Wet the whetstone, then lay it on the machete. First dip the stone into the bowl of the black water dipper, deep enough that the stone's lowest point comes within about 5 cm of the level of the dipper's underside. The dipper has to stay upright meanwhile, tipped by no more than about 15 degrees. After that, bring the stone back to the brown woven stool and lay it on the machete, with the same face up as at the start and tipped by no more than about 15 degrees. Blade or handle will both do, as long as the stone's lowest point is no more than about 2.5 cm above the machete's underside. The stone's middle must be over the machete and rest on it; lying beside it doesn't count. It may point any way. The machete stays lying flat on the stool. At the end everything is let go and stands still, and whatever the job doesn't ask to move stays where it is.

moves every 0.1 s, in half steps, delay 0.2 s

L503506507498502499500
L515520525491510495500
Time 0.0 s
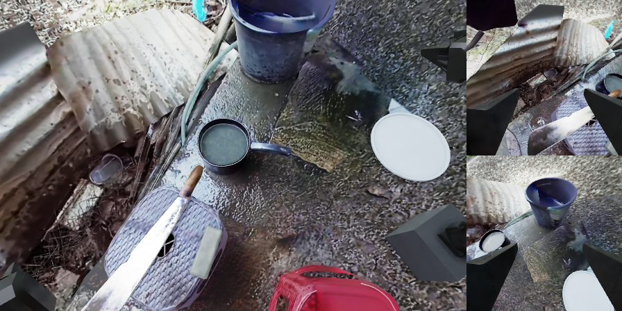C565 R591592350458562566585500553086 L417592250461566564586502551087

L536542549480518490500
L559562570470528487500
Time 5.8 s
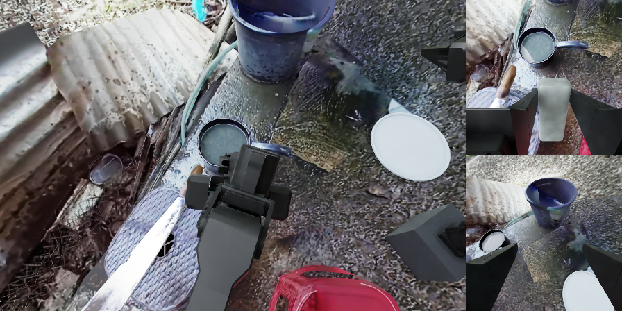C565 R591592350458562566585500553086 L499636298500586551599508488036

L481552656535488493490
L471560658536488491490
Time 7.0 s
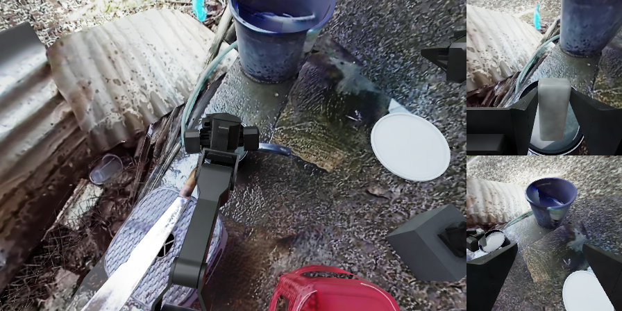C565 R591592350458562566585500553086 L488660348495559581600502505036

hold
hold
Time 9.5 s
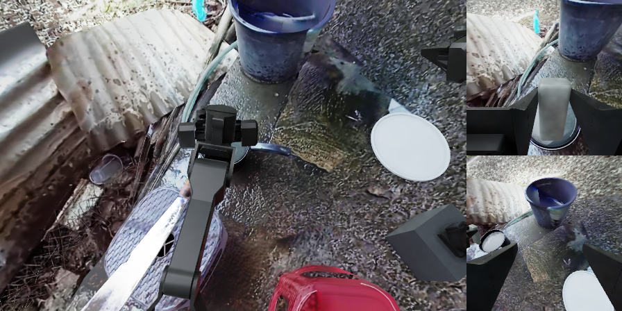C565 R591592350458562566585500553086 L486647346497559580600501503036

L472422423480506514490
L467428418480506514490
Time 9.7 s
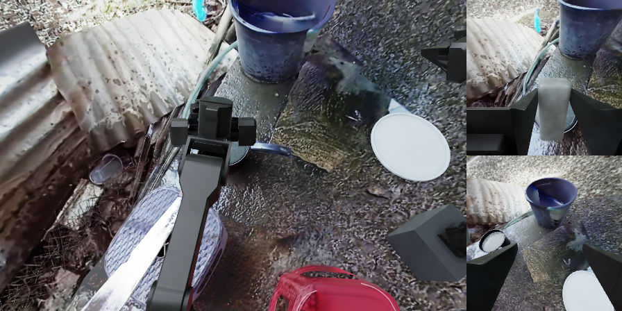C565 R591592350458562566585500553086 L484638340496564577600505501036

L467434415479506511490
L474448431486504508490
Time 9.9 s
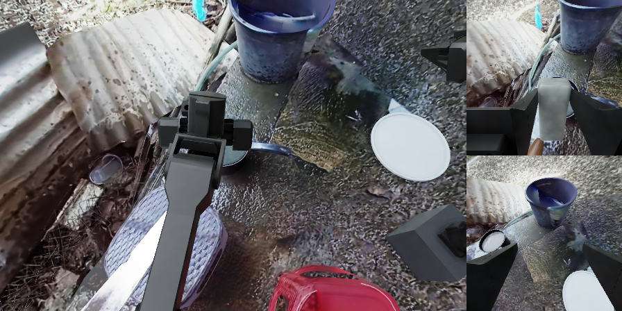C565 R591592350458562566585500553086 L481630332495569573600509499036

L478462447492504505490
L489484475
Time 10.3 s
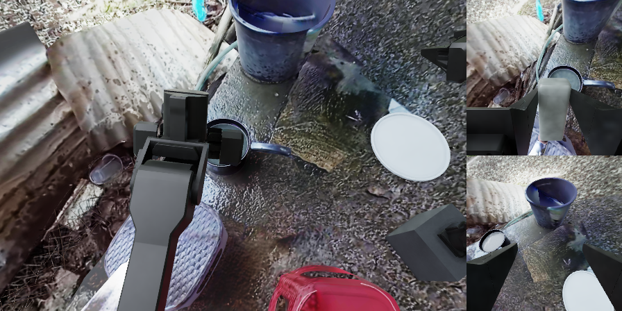C565 R591592350458562566585500553086 L476619320493574567599514495036

L503506499
hold
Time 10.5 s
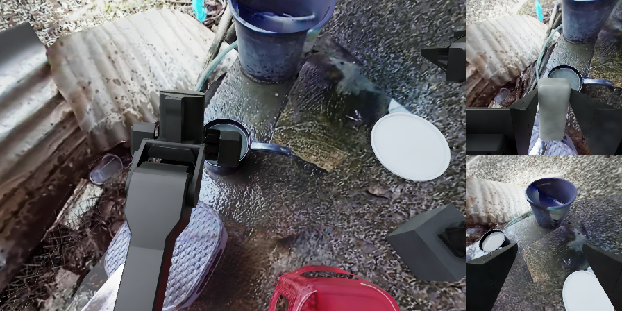C565 R591592350458562566585500553086 L475618319493574567599514495036

hold
hold
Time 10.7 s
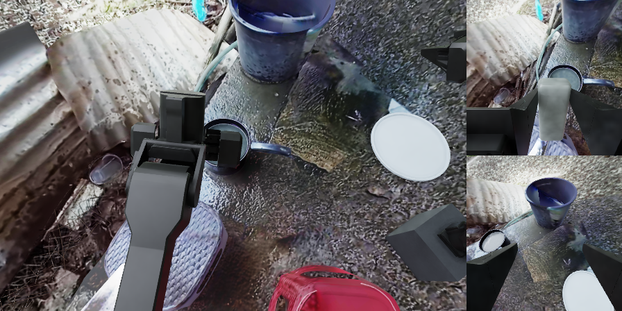C565 R591592350458562566585500553086 L476619319494574567599514494036

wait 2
L494512494493502503490
L475544476479506511490
L452582448461516519490
L434612419443524522490
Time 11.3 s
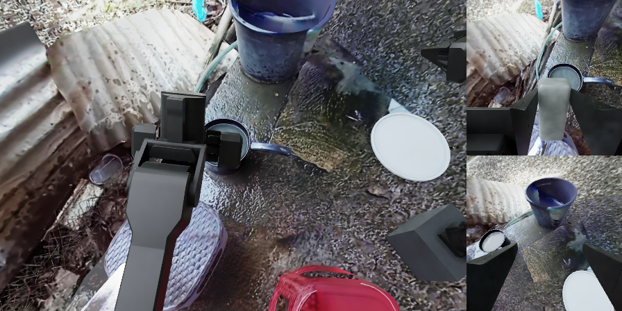C565 R591592350458562566585500553086 L475620318493576565599515493036

L429620393433530518490
L434612372429534514490
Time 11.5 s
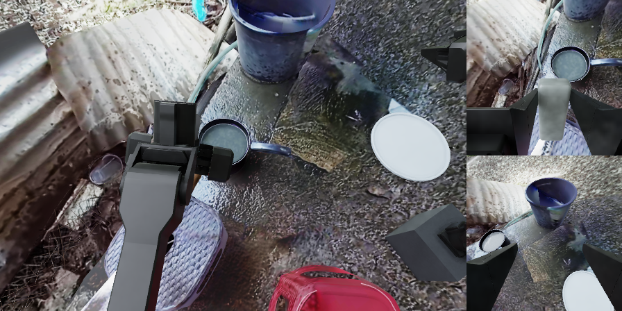C565 R591592350458562566585500553086 L469630311491585553597520484036

L441598365430536505490
L456574371438532498490
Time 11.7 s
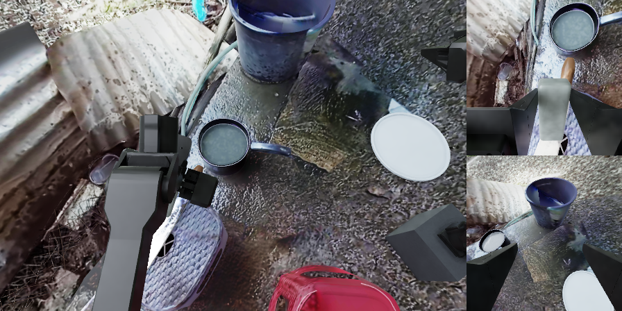C565 R591592350458562566585500553086 L462641299492594532593519469036

L470550394452526495490
L486526434471516494490
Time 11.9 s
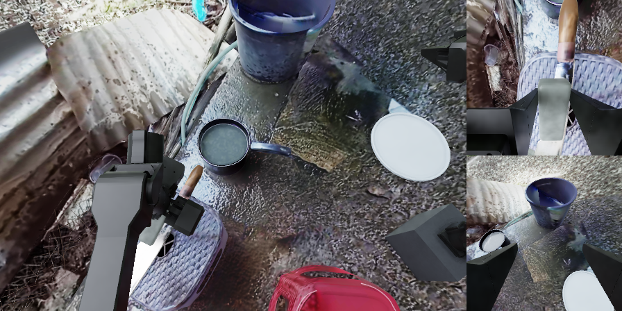C565 R591592350458562566585500553086 L455651282494600505587507451036

L493508473488506497490
L500502493
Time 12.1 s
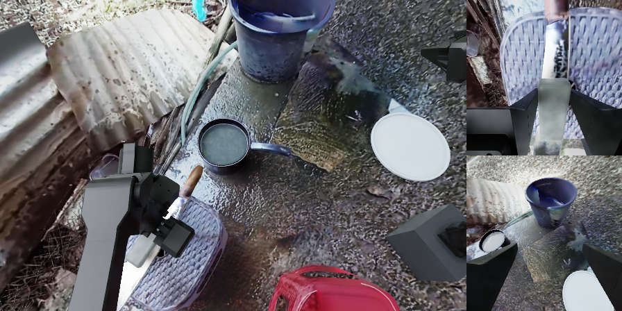C565 R591592350458562566585500553086 L454654275496600495584501446036

hold
hold
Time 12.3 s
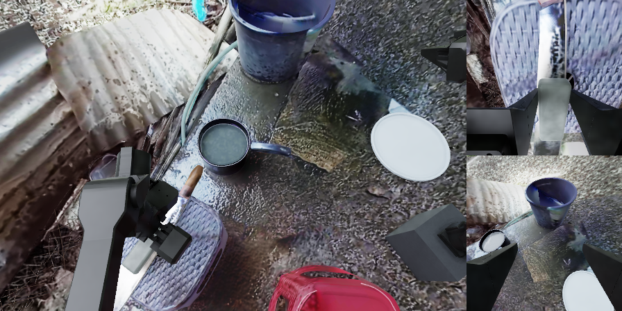C565 R591592350458562566585500553086 L454654273497600492583498445036

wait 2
L500502500
L500508500
L500510500
L500510500
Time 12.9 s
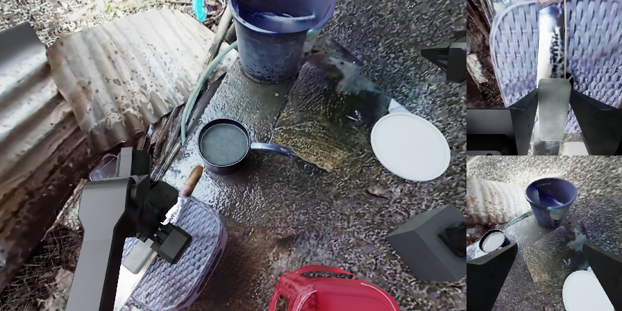C565 R591592350458562566585500553086 L454654273497600492584498445036

L500510500
L500510500
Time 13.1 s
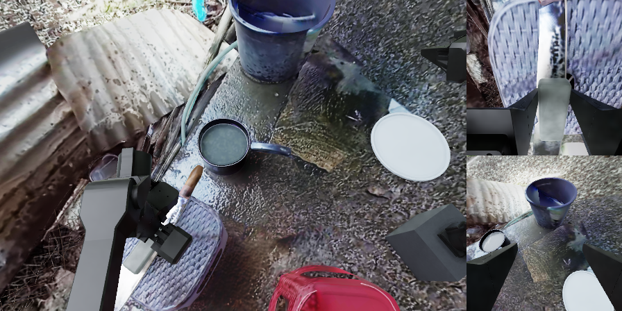C565 R591592350458562566585500553086 L454655273497600492584498445036

L500510500
L500510500
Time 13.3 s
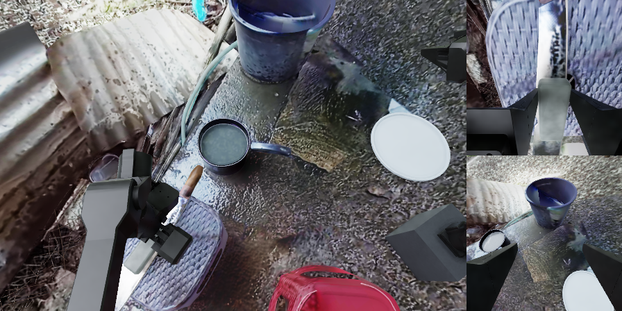C565 R591592350458562566585500553086 L454656273497600492584498445036

L500510500501502498490
L500510500
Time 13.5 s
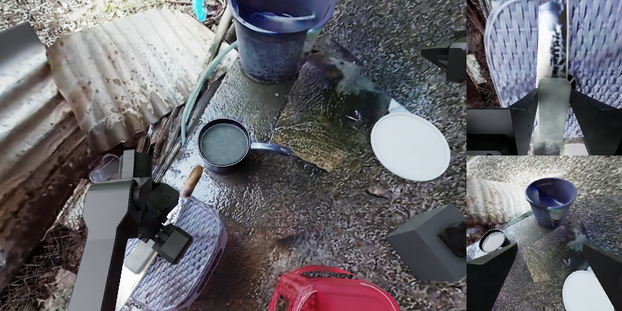C565 R591592350458562566585500553086 L454657273497600492584498445036

L502508501
L500500500
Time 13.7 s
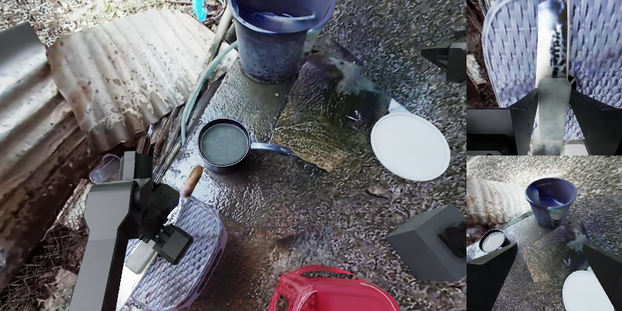C565 R591592350458562566585500553086 L454658273497600493583498445036

hold
hold
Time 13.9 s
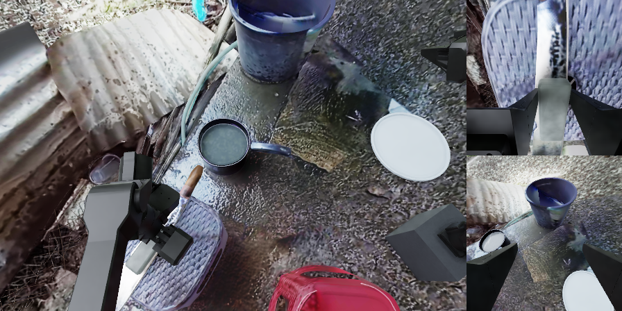C565 R591592350458562566585500553086 L454658273498600493583498445036

hold
L500502500500500500531
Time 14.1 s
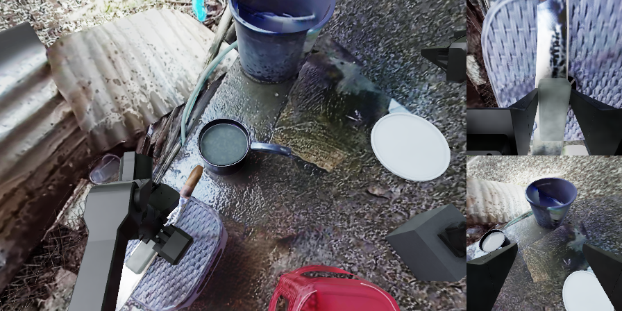C565 R591592350458562566585500553086 L454658273498600493583498445036

L500500500500500500531
L500500500500500500530
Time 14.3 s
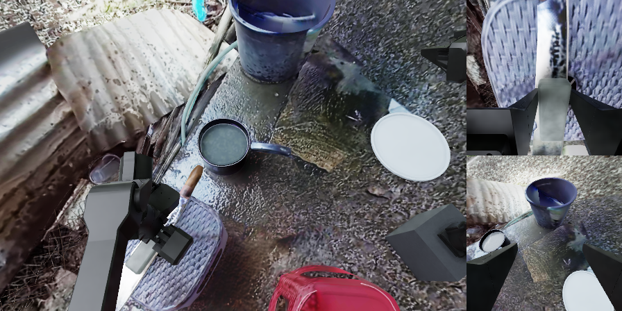C565 R591592350458562566585500553086 L454658273498600493583498445037

L500500500500500500509
hold
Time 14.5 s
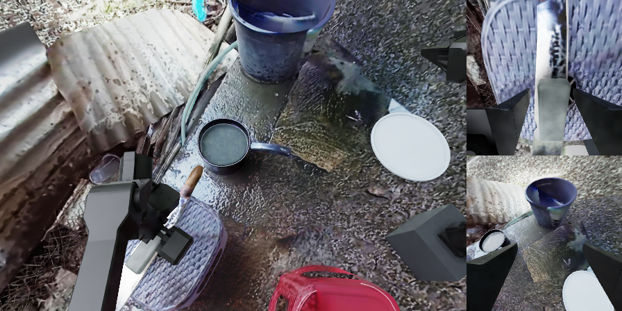C565 R591592350458562566585500553086 L454658273498600493583498445069

hold
hold
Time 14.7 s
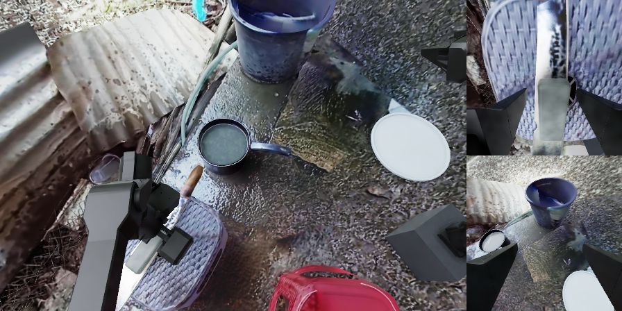C565 R591592350458562566585500553086 L454658273498600493583498445066

hold
L500490500
L500476500
L500448496503500499500
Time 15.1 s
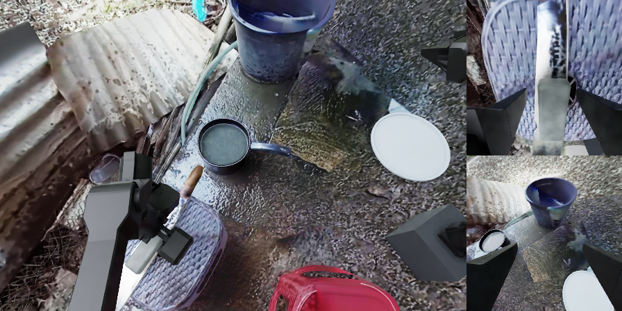C565 R591592350458562566585500553086 L454657273498600493583498445066

L502426489
L503404476512500503500
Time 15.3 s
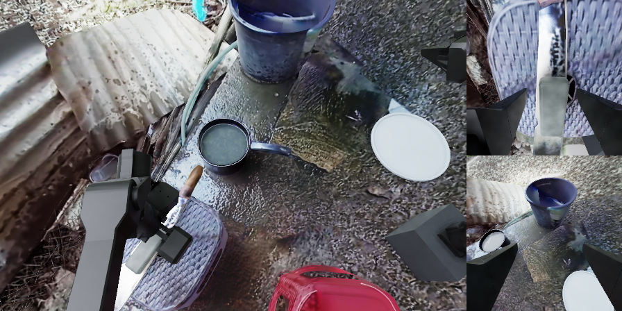C565 R591592350458562566585500553086 L454655273498600493583498445066

L506396466521500503500
L505416468518500501500
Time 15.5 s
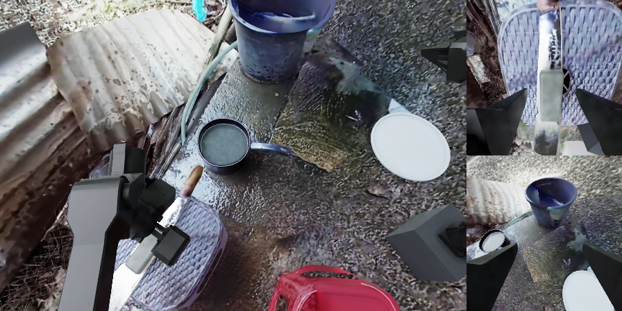C565 R591592350458562566585500553086 L454646272498600495583499445066

L503440472511500502500
L503472483
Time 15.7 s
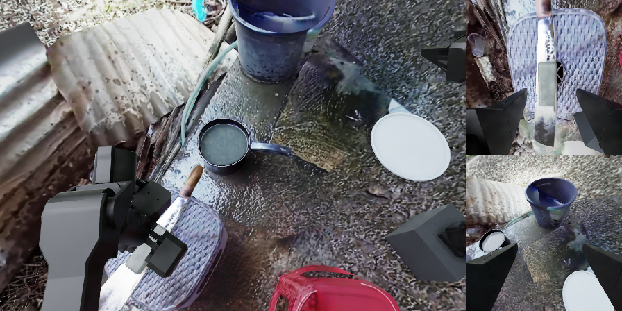C565 R591592350458562566585500553086 L454636269497600503583504445066

L500490496
hold
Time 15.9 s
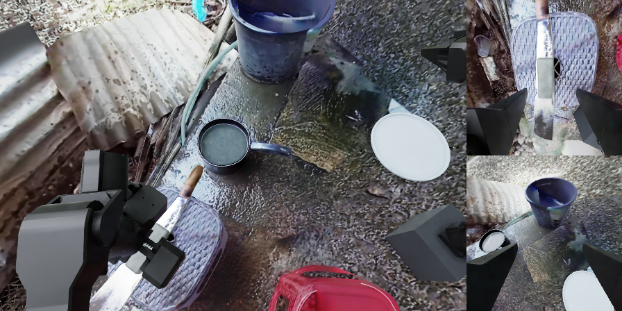C565 R591592350458562566585500553086 L455631266496600505583506445066

hold
hold
